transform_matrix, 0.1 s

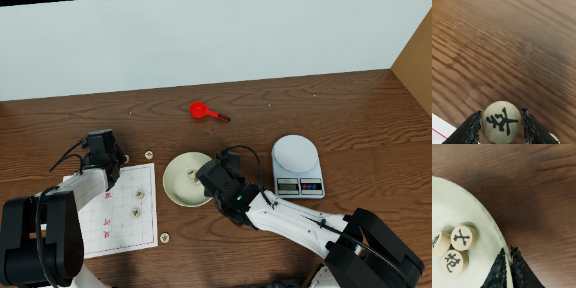R 321 -39 98, 66 10 -74, -13 -96 -25, 6. L 449 319 67, 62 37 -69, 52 -85 1, 25. Camera 23 -15 813, 50 -3 -87, -10 -99 -2
right matrix: 0.736 -0.130 0.664 0.321 -0.262 -0.959 0.103 -0.039 0.624 -0.250 -0.740 0.098; gripper: 0.006
left matrix: 0.584 0.519 0.624 0.449 0.364 -0.855 0.371 0.319 0.725 0.010 -0.688 0.067; gripper: 0.025

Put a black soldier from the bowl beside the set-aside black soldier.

right matrix: 0.736 -0.131 0.664 0.321 -0.262 -0.960 0.102 -0.039 0.624 -0.249 -0.741 0.098; gripper: 0.000
left matrix: 0.592 0.508 0.626 0.448 0.341 -0.861 0.376 0.324 0.730 -0.009 -0.683 0.055; gripper: 0.023
